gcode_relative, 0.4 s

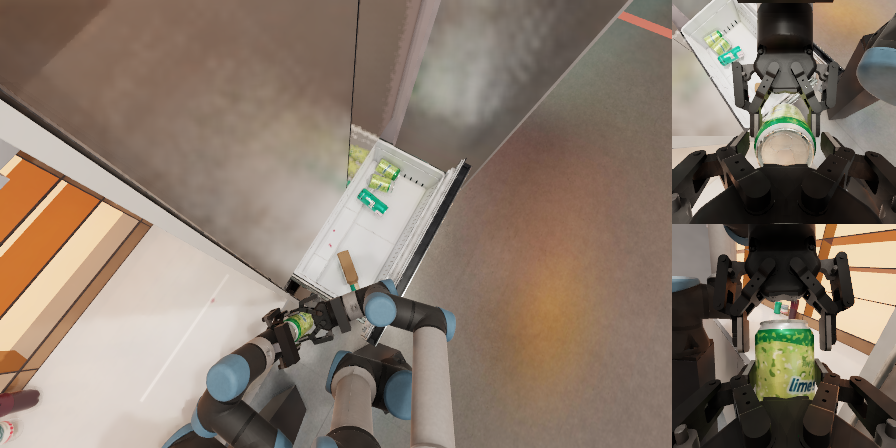R 290 -67 443, 15 97 -19, 97 -11 20, 63. L 286 -55 469, 13 -44 -89, -97 11 -20, 85. Camera 233 -170 1432, 27 -13 -95, -46 -89 0

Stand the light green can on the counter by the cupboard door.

T1 G91 G1 X0.0 Y0.0 Z0.0 A0.0 B0.0 C0.0 S47.9
T2 G91 G1 X0.1 Y0.3 Z0.7 A0.0 B0.0 C0.0 S84.9
